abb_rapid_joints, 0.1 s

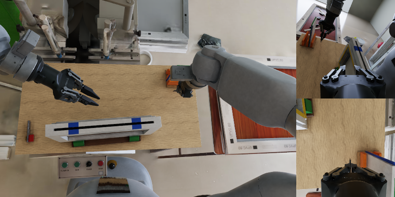R joints 86 69 -138 114 73 -17 -39, 408 -234 268, 9 2 -100, 100 1 9, 3. L joints -85 -41 130 -109 -101 14 66, 314 58 426, -27 -81 -52, -92 5 39, 24. Camera 142 9 1068, 27 -15 -95, 0 -99 16
T_ROB_R: MoveAbsJ [85.9,69.1,-138.0,113.6,72.6,-16.8,-39.2], vmax, fine, tool0;
T_ROB_R: g_MoveTo 3.4;
T_ROB_L: MoveAbsJ [-84.5,-41.4,130.0,-109.4,-100.9,13.6,66.3], vmax, fine, tool0;
T_ROB_L: g_MoveTo 23.6;

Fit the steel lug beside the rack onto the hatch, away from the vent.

T_ROB_R: MoveAbsJ [90.7,66.8,-135.2,118.8,67.5,-15.3,-37.1], vmax, fine, tool0;
T_ROB_R: g_MoveTo 0.0;
T_ROB_L: MoveAbsJ [-87.1,-40.2,127.4,-110.9,-95.9,11.1,64.5], vmax, fine, tool0;
T_ROB_L: g_MoveTo 24.1;
